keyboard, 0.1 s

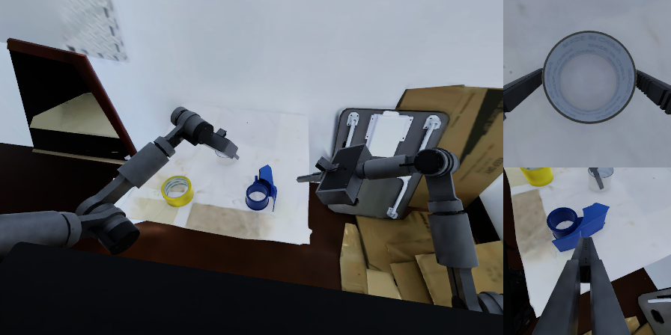R 143 560 396, -62 70 37, 51 0 86, 0. L -94 659 590, 26 87 41, 84 0 -54, 92. Base. Head 8 52. Camera 693, 0 79 62, 100 0 0

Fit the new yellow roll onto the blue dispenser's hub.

L> r11 s1
